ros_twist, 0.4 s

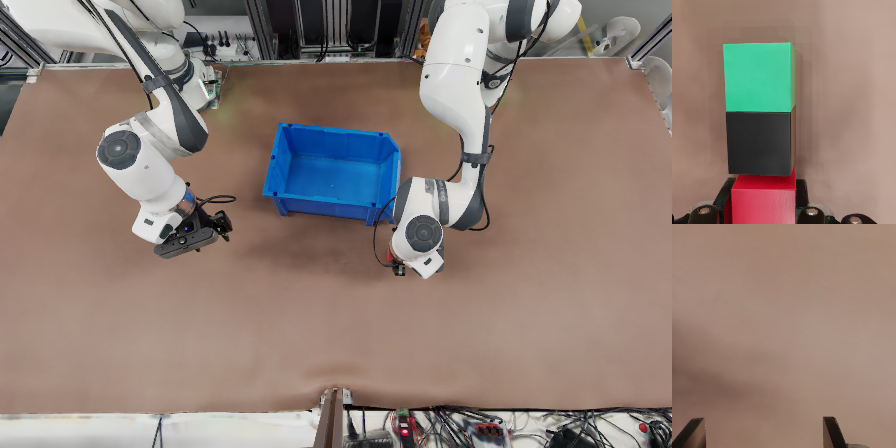R 607 -305 178, 16 6 -98, 36 -93 0, 70. L 603 187 25, -11 1 -99, 99 -5 -11, 34. Camera 829 27 939, -34 -2 -94, 0 100 -2

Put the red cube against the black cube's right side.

right_twist: {linear: {x: 0.000, y: 0.000, z: 0.000}, angular: {x: 0.00, y: 0.00, z: 0.00}}
right_gripper: {position: 0.070}
left_twist: {linear: {x: 0.000, y: 0.003, z: 0.000}, angular: {x: 0.00, y: 0.00, z: 0.00}}
left_gripper: {position: 0.000}
